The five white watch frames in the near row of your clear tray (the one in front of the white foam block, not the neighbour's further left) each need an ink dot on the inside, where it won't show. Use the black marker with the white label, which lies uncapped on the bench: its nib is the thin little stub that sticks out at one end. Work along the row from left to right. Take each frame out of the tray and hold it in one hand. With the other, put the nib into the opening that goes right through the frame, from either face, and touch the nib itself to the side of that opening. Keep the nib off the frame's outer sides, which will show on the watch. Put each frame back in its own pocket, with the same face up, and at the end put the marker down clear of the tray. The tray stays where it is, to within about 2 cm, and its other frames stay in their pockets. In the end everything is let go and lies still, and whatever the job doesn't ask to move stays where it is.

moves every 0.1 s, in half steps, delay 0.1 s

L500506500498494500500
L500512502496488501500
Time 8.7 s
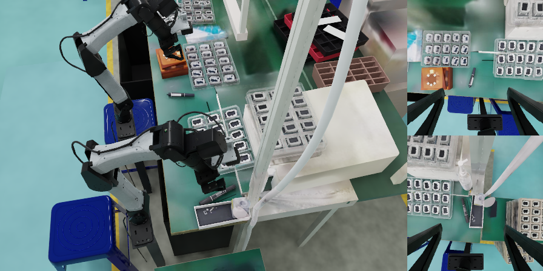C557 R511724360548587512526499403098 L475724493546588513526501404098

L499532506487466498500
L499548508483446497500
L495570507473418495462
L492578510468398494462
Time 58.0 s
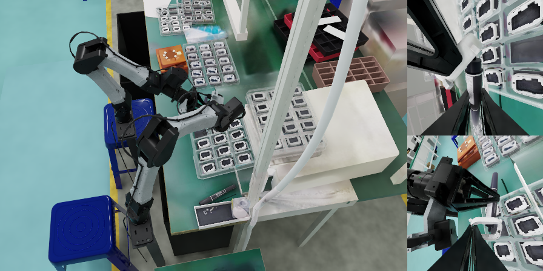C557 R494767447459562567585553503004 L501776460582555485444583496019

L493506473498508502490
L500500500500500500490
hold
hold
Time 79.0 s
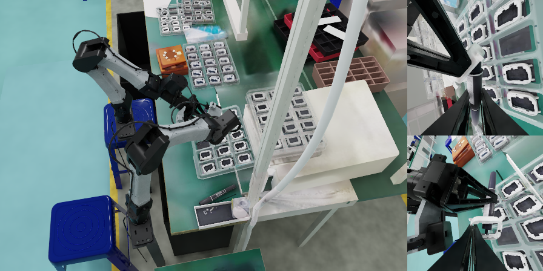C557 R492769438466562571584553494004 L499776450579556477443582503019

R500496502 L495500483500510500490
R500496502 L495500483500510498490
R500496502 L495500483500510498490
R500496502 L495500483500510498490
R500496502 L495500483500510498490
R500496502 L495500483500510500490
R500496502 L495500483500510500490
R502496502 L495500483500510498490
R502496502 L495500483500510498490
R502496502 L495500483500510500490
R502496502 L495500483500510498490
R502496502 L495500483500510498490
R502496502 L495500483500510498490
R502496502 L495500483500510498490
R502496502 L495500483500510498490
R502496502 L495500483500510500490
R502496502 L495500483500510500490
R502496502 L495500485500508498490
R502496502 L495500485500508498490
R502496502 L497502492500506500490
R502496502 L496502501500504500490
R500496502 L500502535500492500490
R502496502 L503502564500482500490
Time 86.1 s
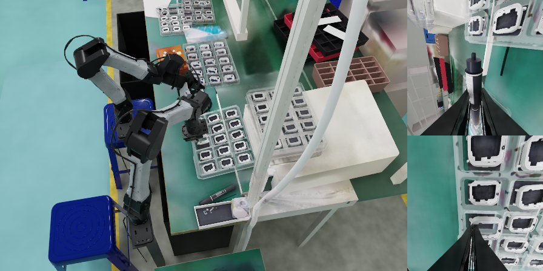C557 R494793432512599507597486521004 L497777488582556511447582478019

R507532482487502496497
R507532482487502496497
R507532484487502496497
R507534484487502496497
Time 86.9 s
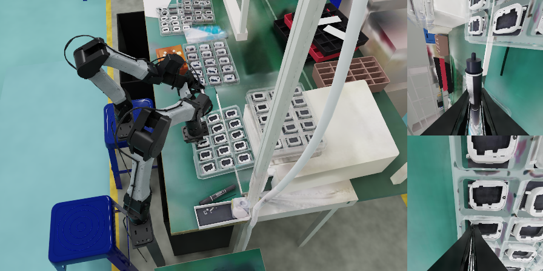C557 R494797433511599504597488522004 L497777488582556511447582478019

R502536477486500499497
R502538477484500499498
R500500500500500500498
hold
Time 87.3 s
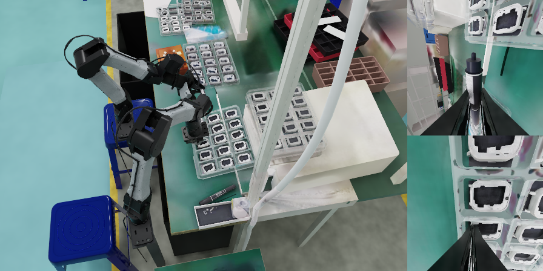C557 R494797432511599504597488522004 L497777488582556511447582478019

R502500498
R501502494
R501502494
R501502494498500498514
R501502494498500498507
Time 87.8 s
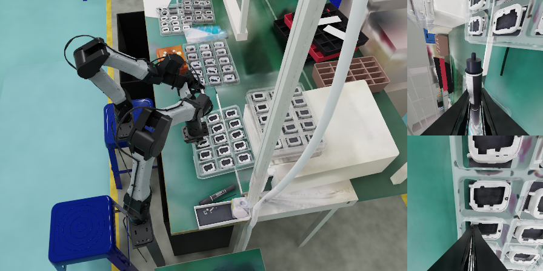C557 R494797433510599504597489522006 L497777488582556511447582478019

R503502493
R505502493
R505502493
R504502491
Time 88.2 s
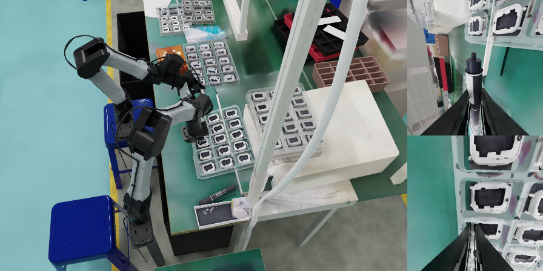C557 R493797433510599505597489522010 L497777488582556511447582478019

R504504489
R507480495503500491500
R510456500508500488500
R511438502514500485500
R511428502516502485500
R509460460504508491500
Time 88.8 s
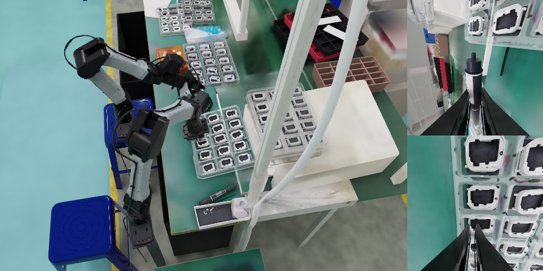C557 R494790435514598512596484521010 L497777488582556511447582478019

R507494417495514497500
R505520381488520502505
R506530367486524502505
R505532393486520502500
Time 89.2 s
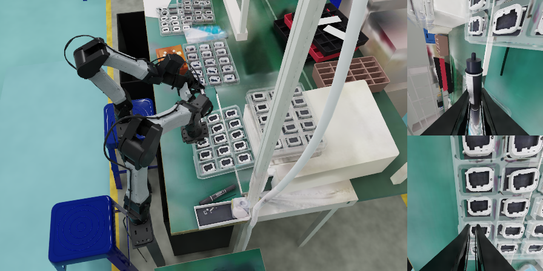C557 R495789423514598511598484513014 L497777488582556511447582478019

R502534420488514500500
R498544445484508503500
R491554453481506507500
R497536474484502503500
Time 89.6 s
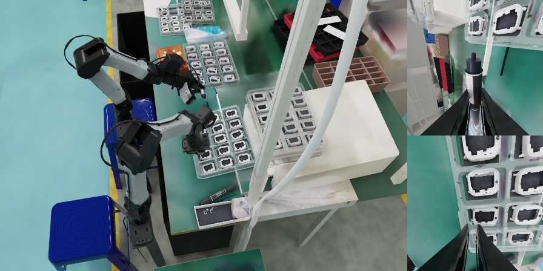C557 R495791417513599508599486509014 L497777488582556511447582478019

R501526486488502500500
R505512493491500497500
R508504497495500495500
R508504497495500495500
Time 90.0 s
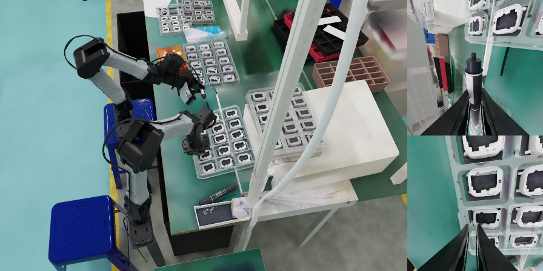C557 R496792417513599508599487509014 L497777488582556511447582478019

R503508495493500497500
R505508493493500497500
R504510491493500497500
R502514487491502497500
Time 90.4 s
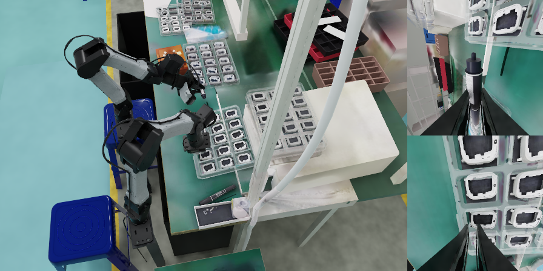C557 R496792418513599509599486509014 L497777488582556511447582478019

R501514486491502497500
R501514486491502497500
R501514486491502497500
R501514486491502497500
R501514486491502497500
R501514486491500497500
R500512488494500499500
R498510490
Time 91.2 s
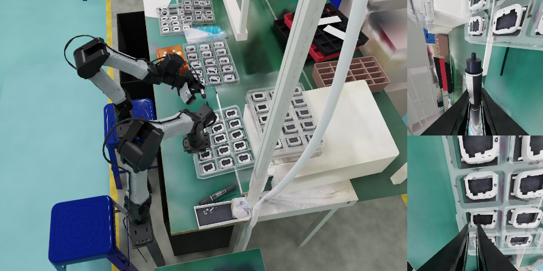C557 R496792418514599507598485510014 L497777488582556511447582478019

R498510490
R498510490
R498510490
R496510489
R498510488
R496510489
R496510489
R496510489
R496510489
R496510489
R496508491
R499506494
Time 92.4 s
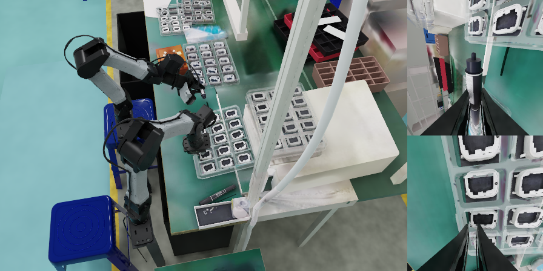C557 R496793417514599506598485510014 L497777488582556511447582478019

R499502496
R499502496
hold
R502502500
R502502502500500498500
R505506505
R507508507
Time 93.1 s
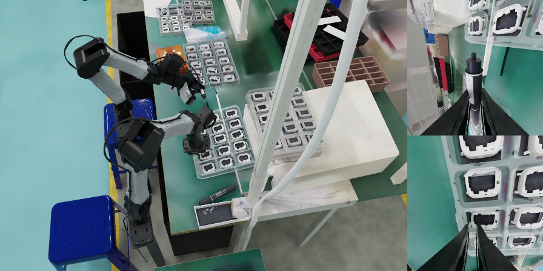C557 R497793418515599506598485510014 L497777488582556511447582478019

R503512504
R502514502498500502500
R500514500
R500516498496500503500
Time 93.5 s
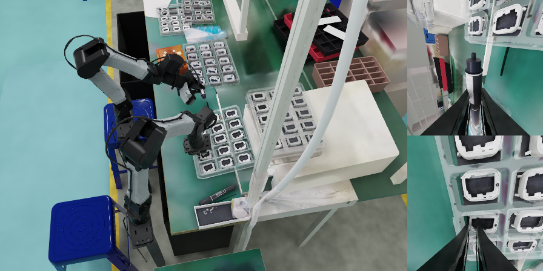C557 R497796418514599505598485510014 L497777488582556511447582478019

R500514498
R499514496496500503500
R499508496
R499506496
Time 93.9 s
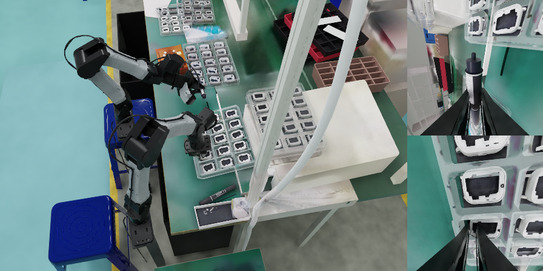C557 R497798418513599504599487510014 L497777488582556511447582478019

hold
hold
R500500498500500500486
R500500498500500500486
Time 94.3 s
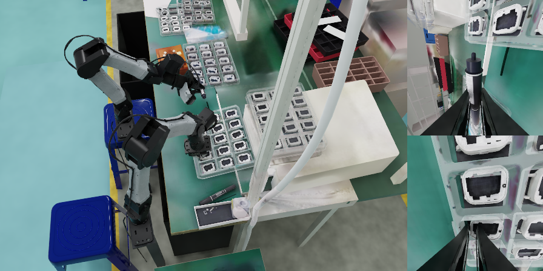C557 R497798418513599504599487510004 L497777488582556511447582478019

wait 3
R503476504505500495497
R508454509512500490497
R511428514520500486497
R514408520525500481497
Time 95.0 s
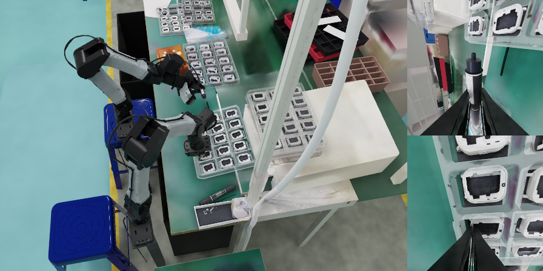C557 R497796418515599506598484510004 L497777488582556511447582478019

R508416523531508494497
R500434522538516509497
R485448531546524530497
R477450539555530547497
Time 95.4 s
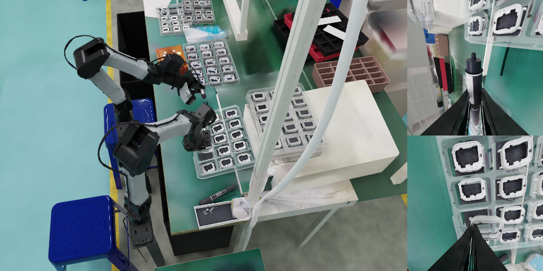C557 R498787420516597519599484502004 L497777488582556511447582478019

R465434551568532561497
R460416558578532571497
R458392558583528577497 L500500498
R457380554581524579497 L502500498
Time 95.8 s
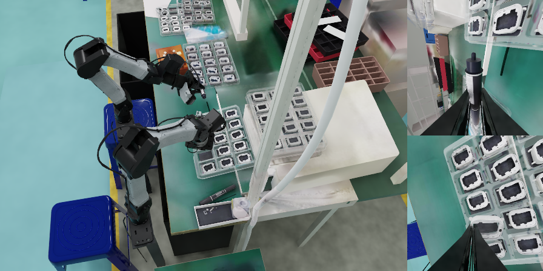C557 R495783424496590543598511485004 L497777488582556511447582478019

R461382544571516568497 L506500468500510500490
R466386537561512558498 L514500441500520500490
R476406527546506539498 L518500399500532500490
R483426519533502525498 L519500371500542500490
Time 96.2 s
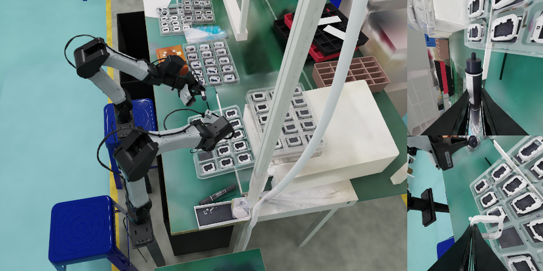C557 R491771429475567570586549484004 L499777481583556505446582482019

R488456514521500513498 L510500352500548500490
R494478511511498504498 L501500347500548500490
R496490509504496501498 L495500369500542500490
R495498507502496500497 L489502394500534500490
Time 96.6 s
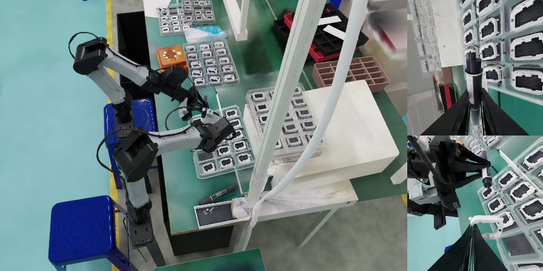C557 R490769430473563573584553486004 L500776457581556482443582498019

R497500505 L490502435500522500490
R497500505 L493502459500514500490
R495498505 L497502484500506500490
R495498505 L499502496500502500490
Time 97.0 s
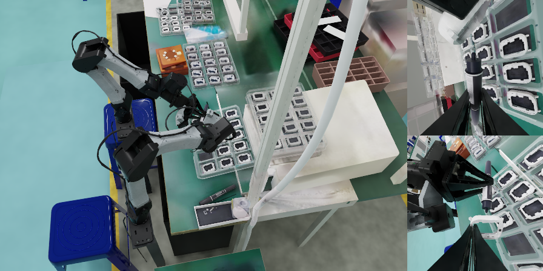C557 R490769430473563573584552486004 L499776450580556476443582502019

R495496505 L500502498
R495496505 L500502498
R495496505 L499502496
R495496505 L499502496
R495496505 L499502496
R495496505 L499502496
R495496505 L499502496
R497496505 L499504496
R499496504
R498496502
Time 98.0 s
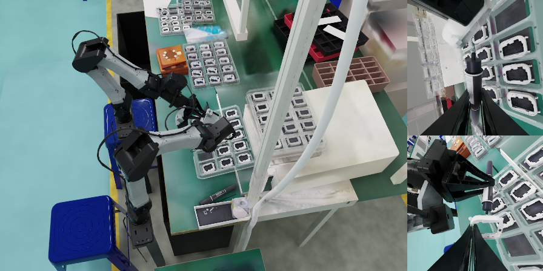C557 R490770431472563572584552487004 L499776450579556475443582502019

R498494502
R498494502
R498494502
R498494502
R498494502
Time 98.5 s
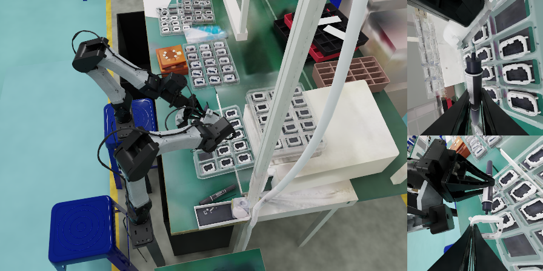C557 R490770431472563572584552487004 L499776450580555475443582502019

R498494502
R498494502
R500496502
R500496502
hold
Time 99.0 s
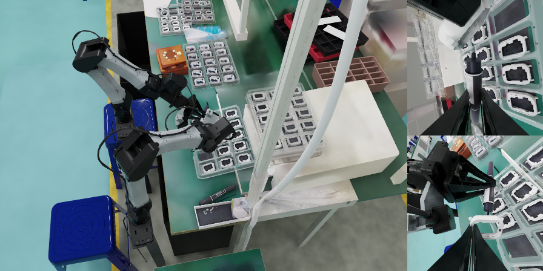C557 R490769431472562573584553488004 L499777450579556475443582503019

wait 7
L499500496498500500490
L498500490
L498500486496502503490
L497500482
L496498480496502503490
L496498480496504503490
L497498482
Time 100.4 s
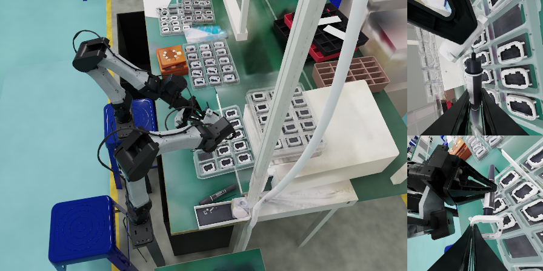C557 R490769431472562573584553488004 L499777447579556473443582504019

L497498482498504500490
L496498480
L495498483498504502490
L495498483
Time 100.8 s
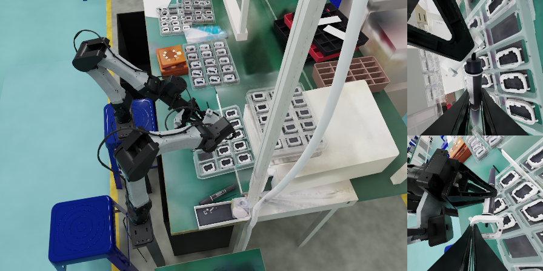C557 R490769431472562573584553488004 L498777444578556470443582505019

L497498482498502500490
L496496480498504500490
L494498481
L494498479498506500490
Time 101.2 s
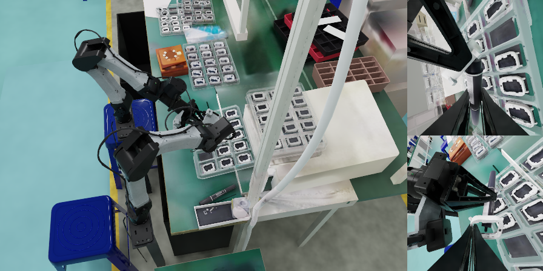C557 R490770431472563573584553487004 L498777443577556470443582506019

L500500500500500500490
R500496502
R500496502
R500496502
R500496502 L499500494496500501490
L499500492494498503490
L499500494494498503490
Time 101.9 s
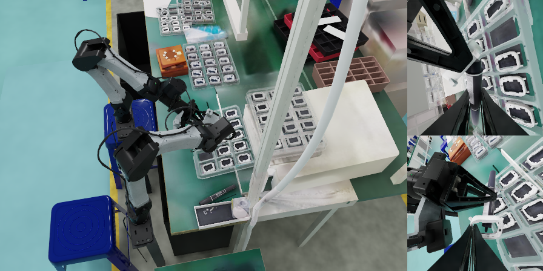C557 R490770431472563573584553487004 L498777443578556471443582506019

L497500494494498503490
L500502502496496503490
L502500510496494503490
L508502543496484503490
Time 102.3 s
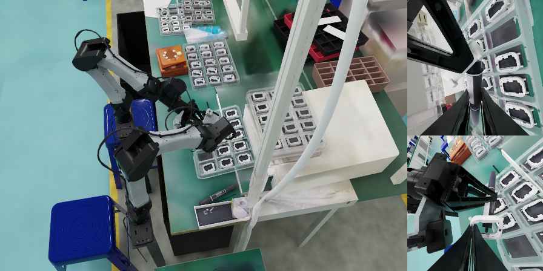C557 R490769431472562573584553488004 L498777443578556471443582505019

L513502575498474502490
R500506498496498499497 L513502616502466502490
R499512494493498497497 L508504635508462501490
R494532487479494487497 L496510623509466504490
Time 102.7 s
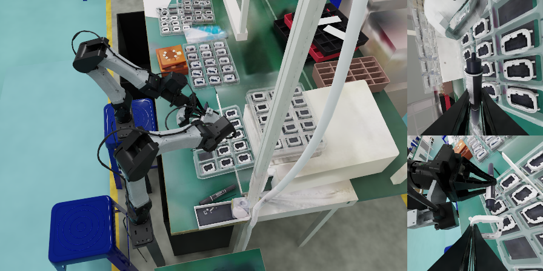C557 R490768432471561574584553489004 L500777459581556484443582495019

R489554475468490479497 L486518600508474509490
R493578463452480460497 L487514563505484507490
R503592451441472444497 L492508534503492504490
R515594436431460431497 L499500514500494500490
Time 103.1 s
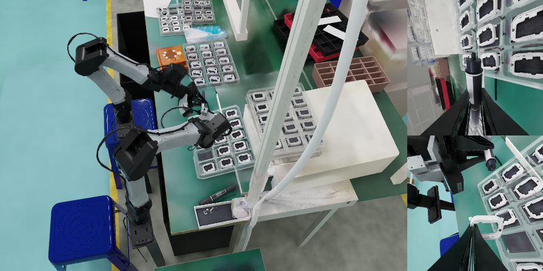C557 R487775429474576560591539489004 L499778471581558495442581491019

R525592422423454424497 L502494510498494498490
R538576418425452424497 L504494509495494497490
R546558417428450426497 L504492511495492497490
R555548435440460438497 L502494510496492499490
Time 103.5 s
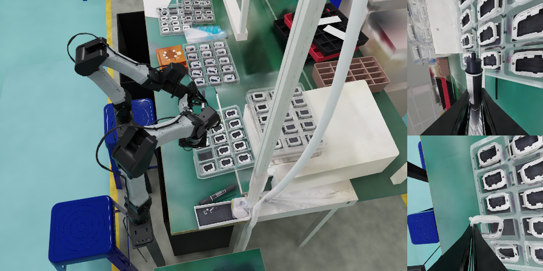C557 R488784422494596528600505506004 L499778471582557495443581490019

R561542454452470446497 L502498510496494499490
R555542468465482462497 L502496510498494498490
R544540476473490472497 L500498510498494500490
R528532475479496484497 L499498508498494500490
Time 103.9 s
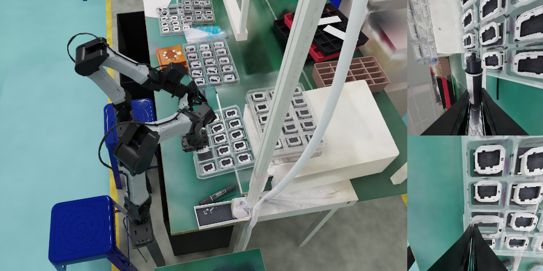C557 R494789419510599514598488518004 L500778471582557495443582490019

R516524477482498489497 L499498508498494500490
R510516478484498493497 L500498510498494500490
R509516480487498494497 L500498510498494500490
R509514480489498494497 L499498508498494500490
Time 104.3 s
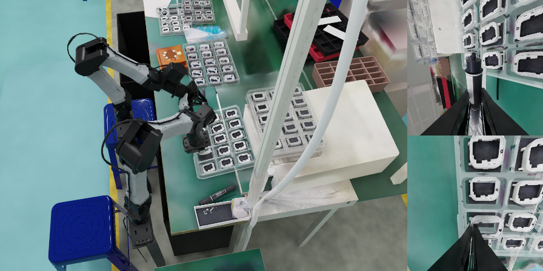C557 R496791419513599510597485520004 L500778471582557495443582490019

R507512482489498496497 L499498508498494500490
R507512482489500496497 L500498510498494500490
R507512481489500496497 L500498510498494500490
R507512481489500496497 L500498510498494500490
R507512481489500496497 L499498508498494500490
R507510482489500496497 L499498508
R507510481489500496497 L499498508
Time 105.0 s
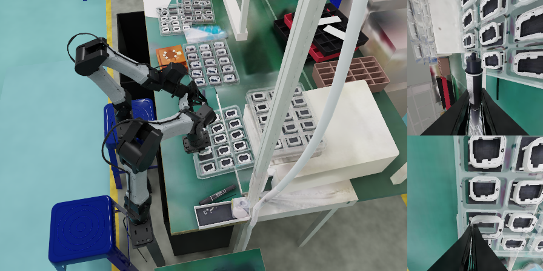C557 R496791419514599510597485520004 L500778471582557495443582489019

R505510483491500496497 L499498508
R503508485491500497497 L499498508
R503508485493500497497 L499498508
R501508486493498497497 L499498508
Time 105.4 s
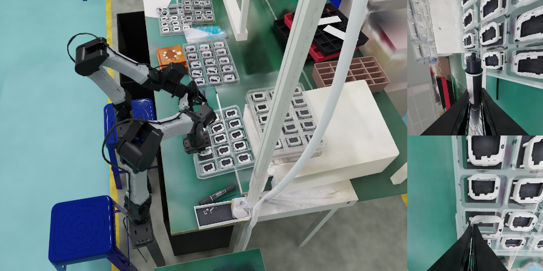C557 R497791418514599509597484520004 L500778471582557495443582489019

R501508486493498497497 L499498508
R501508486493500497497 L499498508
R501508486493500497497 L499498506
R501508486493500497497
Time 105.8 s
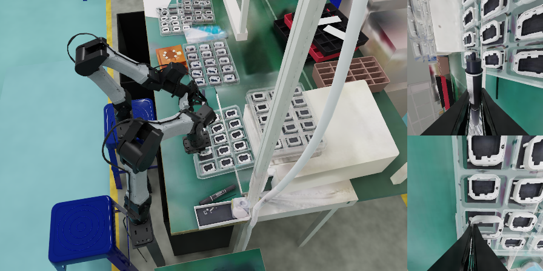C557 R497791418514599509597484520004 L499778472582557495443581488019

R501508486493500497497
R501508486493500497497
R501508486493500497497
R502508487494500499497
R498508488 L502496502
